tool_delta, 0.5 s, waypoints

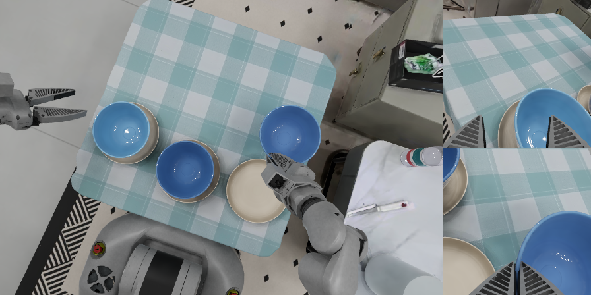R 149 829 43, -19 86 48, 56 -31 77, 2. L -387 801 191, 70 67 25, 56 -30 -77, 71. Camera 976, 1 100 9, 100 -1 0

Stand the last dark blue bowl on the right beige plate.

R483363477500501499498 L500500500500500500501
